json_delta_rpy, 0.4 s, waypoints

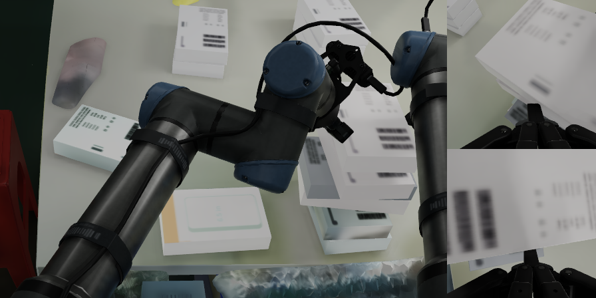R 774 -494 251, 29 22 -93, 95 -16 26, 0. L 775 -341 242, 51 -45 -74, -78 -60 -18, 1. Camera 6 0 924, 71 -15 -69, -11 -99 11

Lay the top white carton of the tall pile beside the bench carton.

{"right": {"position": {"x": 0.5, "y": 4.1, "z": 0.7}, "rotation": {"roll": 0.2, "pitch": 0.0, "yaw": 0.3}}, "left": {"position": {"x": -2.8, "y": -4.1, "z": 1.2}, "rotation": {"roll": -0.2, "pitch": 0.0, "yaw": -0.3}, "grip": 0.00}}
